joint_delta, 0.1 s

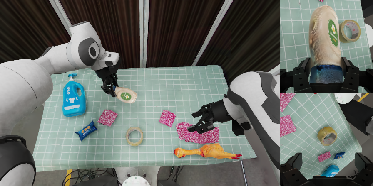R joints -13 -18 -3 -142 33 100 50, 365 -224 285, -15 61 -78, -79 40 47, 85. L joints 8 15 -15 -109 -16 104 46, 517 125 223, -35 -30 -89, -94 7 34, 49. Camera 198 -37 890, 42 5 -90, 8 -100 -2

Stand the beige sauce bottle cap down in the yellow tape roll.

R519519508513587479563501 L538475498470405469571460
